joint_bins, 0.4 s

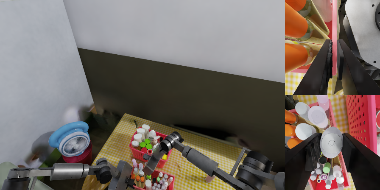R joints 136 -103 -110 -41 23 63 -18, 440 -40 146, 14 22 -97, 85 -53 0, 31. L joints 54 101 -21 -44 -53 32 50, 361 55 77, -2 -42 -91, -94 30 -12, 7. Base. Camera 83 -1 972, 78 -1 -63, -1 -100 0

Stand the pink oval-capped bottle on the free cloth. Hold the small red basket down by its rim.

127 129 128 121 127 135 129 82 128 128 128 128 128 127 128 2 128 128 128
